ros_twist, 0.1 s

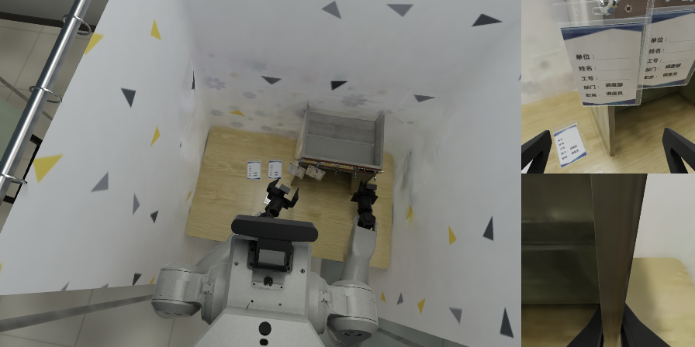R 514 -424 186, 94 -6 -34, -6 -100 0, 12. L 440 -68 278, 87 -39 -31, -42 -91 -3, 89. Camera 50 27 1564, 32 2 -95, 10 -99 1

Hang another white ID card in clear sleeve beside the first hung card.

right_twist: {linear: {x: 0.000, y: 0.000, z: 0.000}, angular: {x: 0.00, y: 0.00, z: 0.00}}
right_gripper: {position: 0.000}
left_twist: {linear: {x: 0.003, y: 0.000, z: 0.001}, angular: {x: -0.03, y: 0.00, z: -0.04}}
left_gripper: {position: 0.090}
